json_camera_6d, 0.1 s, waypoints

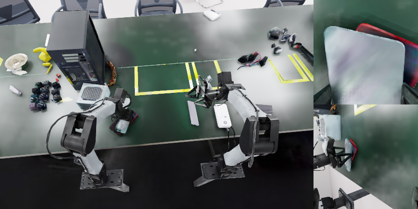R 188 -31 901, -80 11 60, 59 39 71, 97. L -190 73 1021, 8 30 95, 97 20 -15, 69. Camera 946, -2 -50 -86
{"right": {"position": [0.188, -0.031, 0.901], "rotation": [0.154, -0.912, 0.380, 0.586, 0.394, 0.708], "gripper": 0.097}, "left": {"position": [-0.190, 0.073, 1.021], "rotation": [0.234, -0.931, 0.279, 0.969, 0.200, -0.147], "gripper": 0.069}}

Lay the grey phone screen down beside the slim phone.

{"right": {"position": [0.188, -0.030, 0.901], "rotation": [0.145, -0.915, 0.377, 0.593, 0.386, 0.707], "gripper": 0.098}, "left": {"position": [-0.191, 0.070, 1.019], "rotation": [0.238, -0.929, 0.282, 0.969, 0.206, -0.139], "gripper": 0.028}}
